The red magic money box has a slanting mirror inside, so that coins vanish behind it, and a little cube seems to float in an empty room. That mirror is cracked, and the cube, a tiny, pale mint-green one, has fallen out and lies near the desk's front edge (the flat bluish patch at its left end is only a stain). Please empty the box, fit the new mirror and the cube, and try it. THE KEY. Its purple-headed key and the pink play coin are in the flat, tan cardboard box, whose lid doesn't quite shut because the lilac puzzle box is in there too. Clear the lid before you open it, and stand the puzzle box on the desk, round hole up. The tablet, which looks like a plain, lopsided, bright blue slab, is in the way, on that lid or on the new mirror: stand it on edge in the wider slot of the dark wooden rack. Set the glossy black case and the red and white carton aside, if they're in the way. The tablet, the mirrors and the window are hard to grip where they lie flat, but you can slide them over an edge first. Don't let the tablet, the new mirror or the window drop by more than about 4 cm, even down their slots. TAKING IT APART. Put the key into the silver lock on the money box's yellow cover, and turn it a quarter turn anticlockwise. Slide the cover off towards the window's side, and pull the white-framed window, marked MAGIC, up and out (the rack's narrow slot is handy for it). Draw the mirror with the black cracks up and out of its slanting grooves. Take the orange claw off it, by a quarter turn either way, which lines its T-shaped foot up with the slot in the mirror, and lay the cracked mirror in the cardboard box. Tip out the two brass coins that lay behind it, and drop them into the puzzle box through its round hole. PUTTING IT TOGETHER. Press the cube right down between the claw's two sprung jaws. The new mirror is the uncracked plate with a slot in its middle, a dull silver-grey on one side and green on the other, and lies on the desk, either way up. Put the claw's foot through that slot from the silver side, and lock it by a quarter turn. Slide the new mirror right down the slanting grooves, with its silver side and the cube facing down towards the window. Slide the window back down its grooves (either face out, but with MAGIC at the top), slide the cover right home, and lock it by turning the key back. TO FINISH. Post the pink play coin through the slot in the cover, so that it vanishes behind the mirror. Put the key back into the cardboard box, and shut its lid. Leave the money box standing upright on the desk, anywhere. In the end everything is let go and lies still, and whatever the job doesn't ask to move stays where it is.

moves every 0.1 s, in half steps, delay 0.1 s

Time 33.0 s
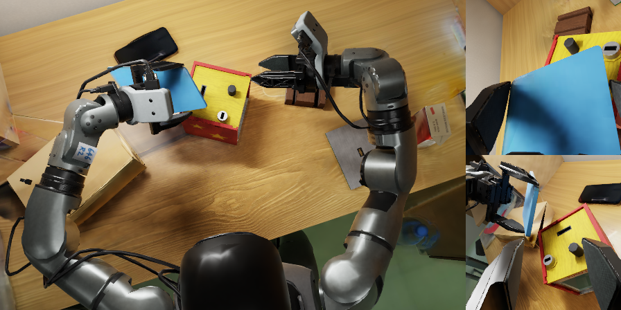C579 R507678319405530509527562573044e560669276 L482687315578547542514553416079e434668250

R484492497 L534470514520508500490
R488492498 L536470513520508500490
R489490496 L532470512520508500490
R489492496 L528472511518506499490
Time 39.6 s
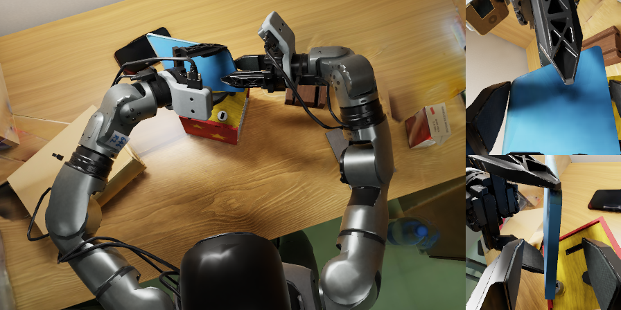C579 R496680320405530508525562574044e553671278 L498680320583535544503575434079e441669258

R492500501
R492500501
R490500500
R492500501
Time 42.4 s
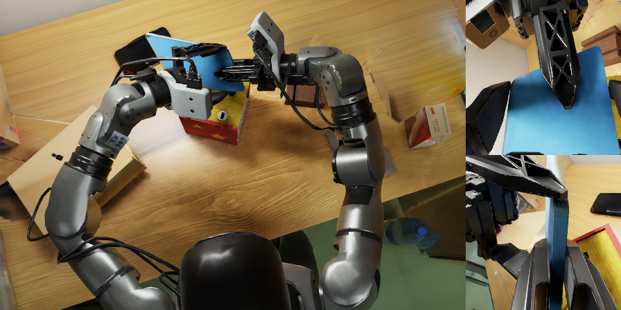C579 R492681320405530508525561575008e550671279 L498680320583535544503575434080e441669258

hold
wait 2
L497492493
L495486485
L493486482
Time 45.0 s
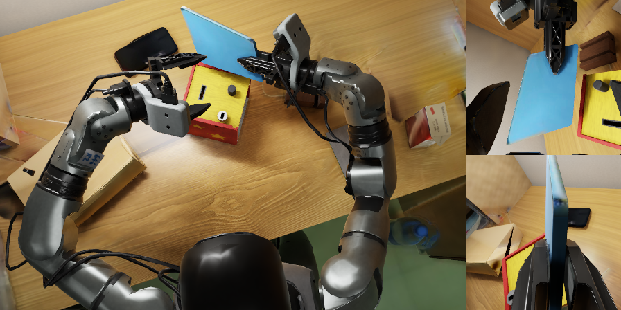C579 R503684328412530538548546575008e558680274 L491672312583534544504576435081e434665250

R523500516515518497493 L498506502
R526504515515520497493 L498506500
R529506517515522497493 L498506502
R522502514513518496493 L500506500
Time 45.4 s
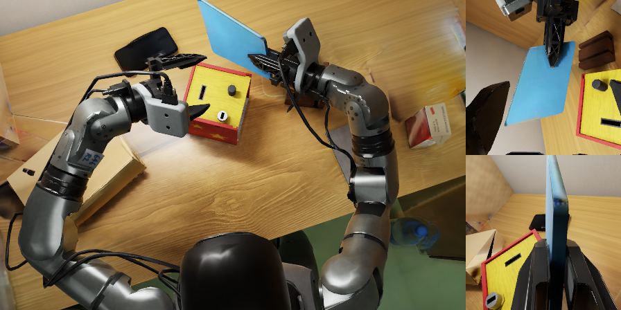C579 R508685331418529549557540572008e560684272 L490672312583534544503576435081e434665250

R522502512513518496493 L500506500
R526508513515520495493 L500506500
R532512514516524493493 L498506502
R526506513513520494493 L498506502
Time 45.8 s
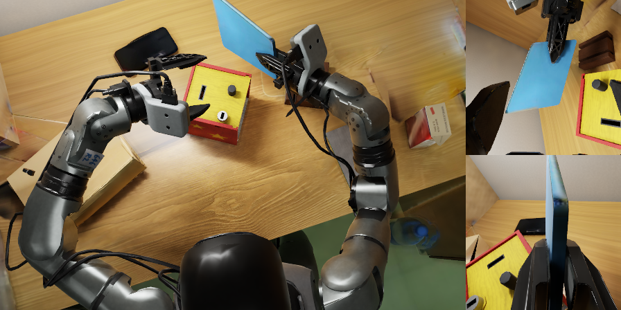C579 R512687333424527559565534568008e561688269 L490672312583534544503576435081e434665250

R525506510513520494493 L500506500
R527512511513522494493 L500506500
R531514510514524492493 L500506500
R527508509513522494493 L498506502
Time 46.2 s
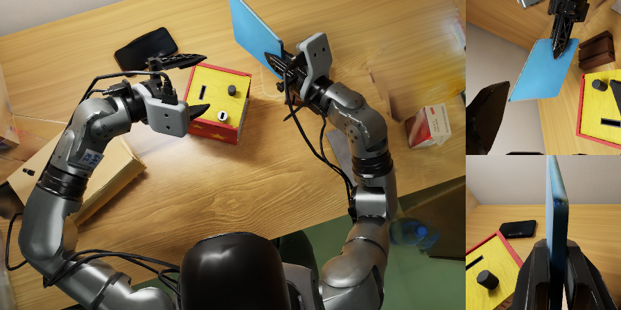C579 R516690334433526569574528561008e562693265 L490672312583534544503576435081e434665250

R527508507513522494493 L498506502
R530512505511522494493 L498506502
R532514506512524492493 L500506500
R528510505512522492493 L500506500
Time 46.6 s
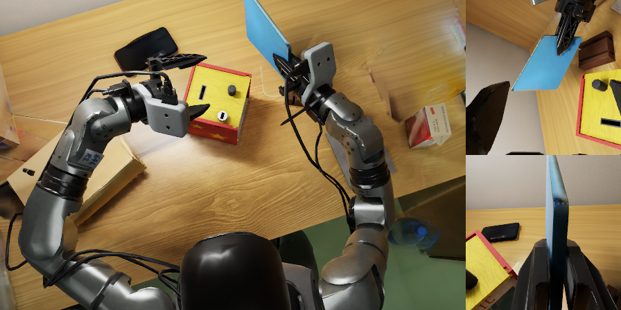C579 R521693335443523579582523552008e562697261 L490672312583534544503575434081e434665250

R526510503512522492493 L500504500
R528514501512522492493 L500504500
R529518499512524492493 L500504500
R526514501512522492493e488524476 L500504500
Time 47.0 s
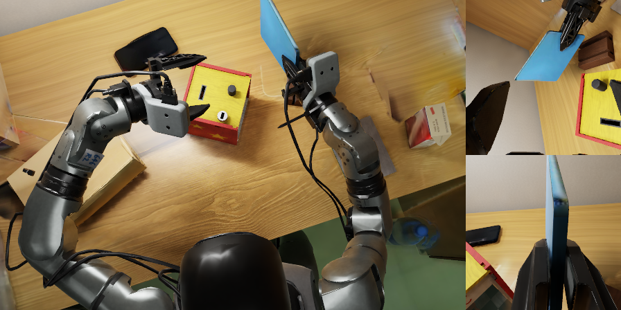C579 R525696335453521586588518544008e562700257 L490672312583534544503575434081e434665250

R525512498512520492493 L498504500
R529512497510522492493 L500504500
R535514496510524492493
R527512495510522492493
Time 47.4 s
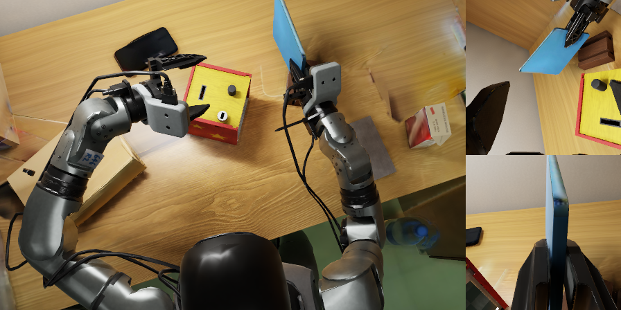C579 R530700334466518592594514531008e560704252 L490673312583534544503575434081e434665250

R524514492510522492493
R524514490510522492493
R526516490510522492493
R526512490510522492493
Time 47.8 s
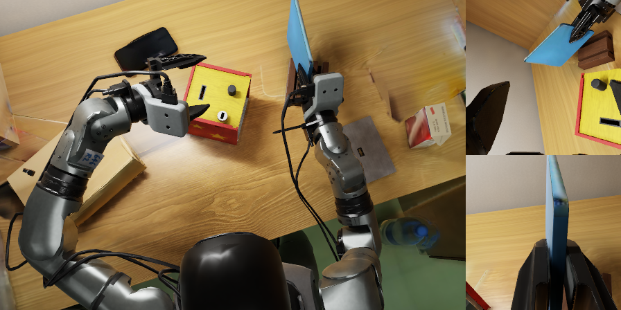C579 R534703333477516596597510522008e558706248 L490673312583535544504575434081e434665250

R524512490508522491493
R524514488508522491493
R525516486508520491493
R522514488508518491493
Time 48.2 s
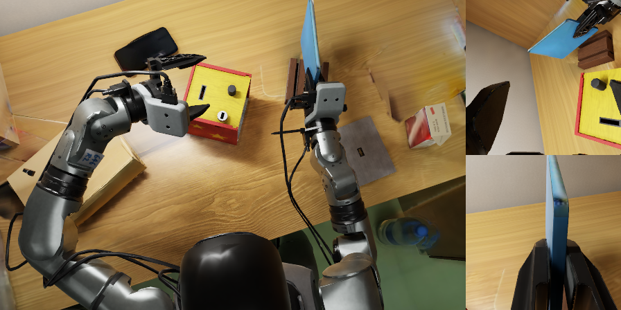C579 R538705332490513599599507510008e557708245 L490673312583535544504575434081e434665250

R516510491505514493493
R512508490505514493493
R514510488503514492493
R514512488503514492493
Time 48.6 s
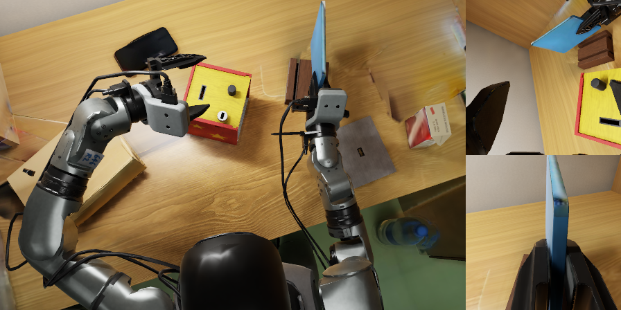C579 R542707331499511599600504501008e556709242 L490673312583535544504575434081e434665250

R512510488503512492493
R510510490503510492493
R510508490503510492493
R508508489503508494493
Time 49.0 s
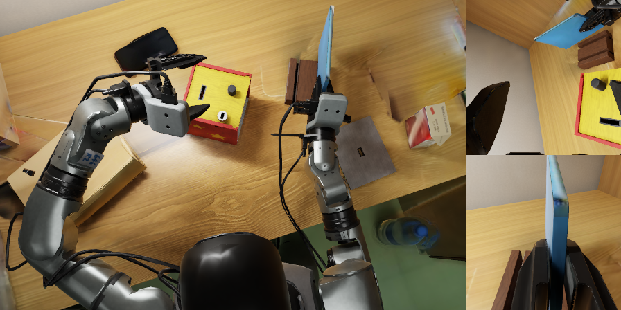C579 R544709330506510599600502494008e555710241 L490673312583535544504575434081e434665250

R506508489503508494493
R504504491503506494493
R499506494
R497506493
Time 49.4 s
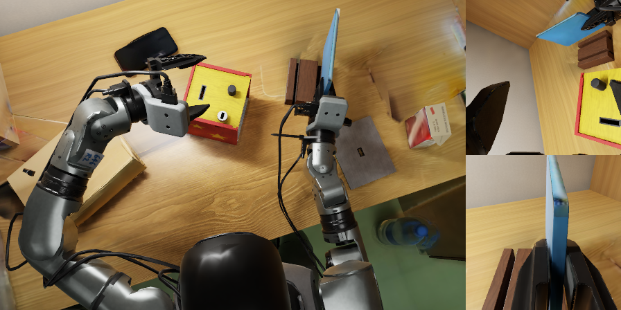C579 R546710329511508599599501489008e554710240 L490673312583535544504575434081e434665250

R497510493
R497510493
R497510495
R495510495
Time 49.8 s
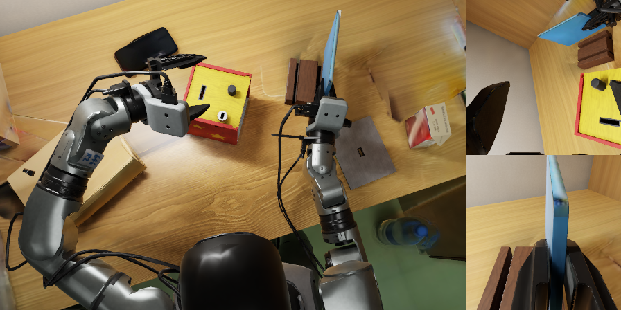C579 R547712329512508599599501488008e554711239 L490673312583535544504575434081e434665250

R495508495
R493508495
R493508495
R493510493
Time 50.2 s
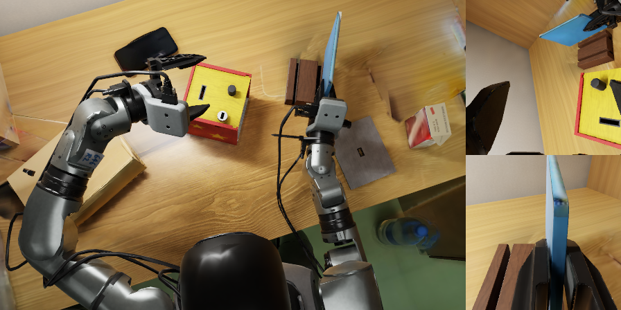C579 R547713329512508599599501488008e553711239 L490673312583535544504575434081e434665250

R493508493
R493506495
R493504495
R493502495
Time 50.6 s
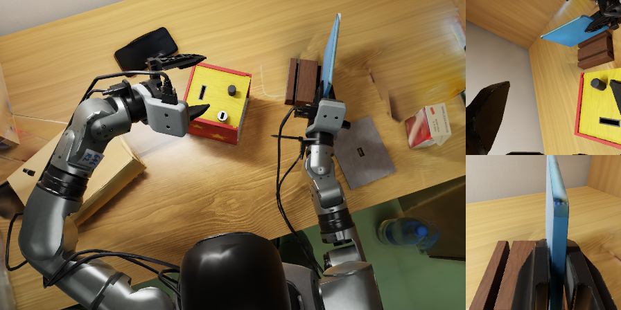C579 R547715329512508599599501488008e553711239 L490673312583535544504575434081e434665250

R493498495
R493500495
R493500495
R493500495
R493498495
R493498495
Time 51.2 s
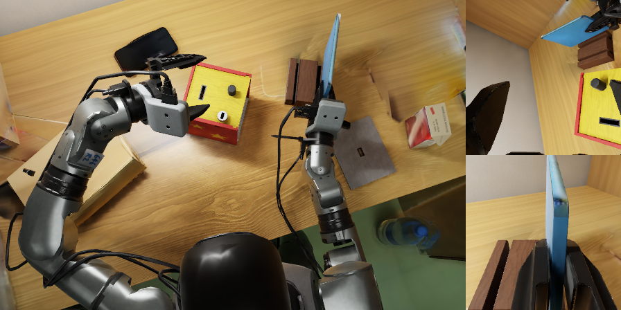C579 R546715329512508599599500488008e553711239 L490673312583535544504575434081e434665250

R495498495
R497498495
R497498495
R496498497
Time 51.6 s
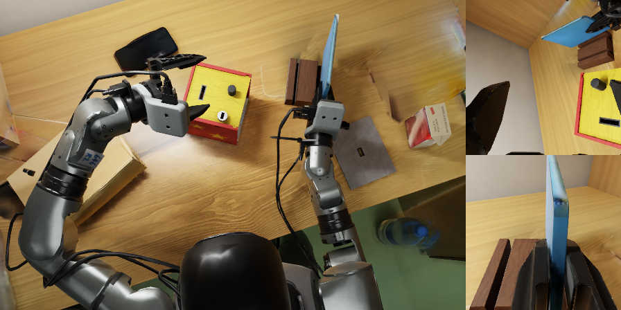C579 R546715328512508599599500488008e553711239 L490673312583535544504575434081e434665250

hold
hold
hold
hold
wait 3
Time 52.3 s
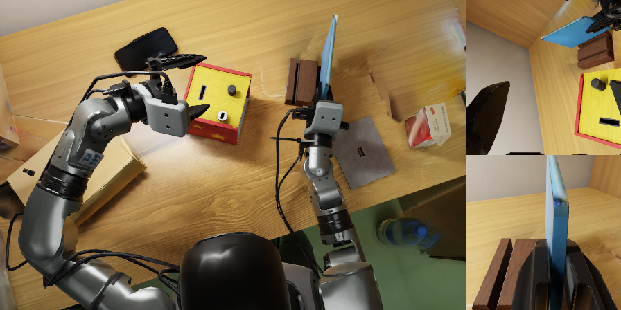C579 R546714328511507599599499489008e553711238 L490673312583535544504575434081e434665250

hold
R500502500
R498506500
R498510500
R500514500
R500512500
R500512500
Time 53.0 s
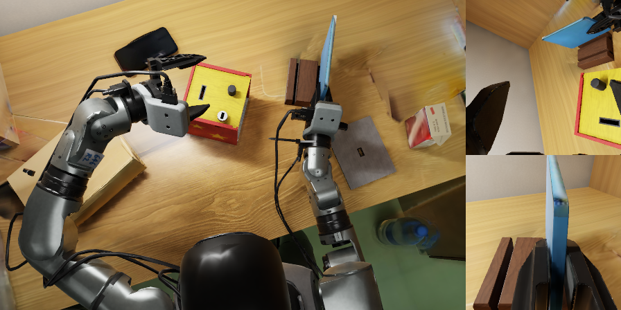C579 R545715328511507599599499489008e553711238 L490673312583535544504575434081e434665250

R498510500
R500510500
R500512500
R500512500
